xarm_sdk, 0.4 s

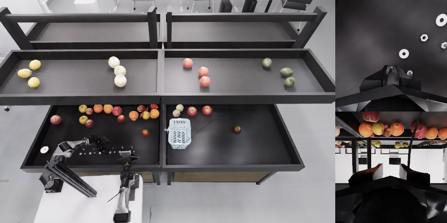R 188 -295 274, 94 -1 -34, 1 100 -1, 29. L 310 -8 31, -2 0 -100, 71 71 -1, 12. Camera -445 -565 1627, 60 -2 -80, -4 -100 0
right.set_servo_cartesian([188.3, -295.2, 273.8, -179.0, 70.2, -179.5])
right.set_gripper_position(290)
left.set_servo_cartesian([310.4, -8.0, 31.0, -179.2, -1.1, 135.1])
left.set_gripper_position(120)

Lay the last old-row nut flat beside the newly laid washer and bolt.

right.set_servo_cartesian([188.2, -295.2, 273.8, -179.0, 70.2, -179.6])
right.set_gripper_position(294)
left.set_servo_cartesian([310.1, -10.0, 16.2, -179.0, -0.7, 134.9])
left.set_gripper_position(0)
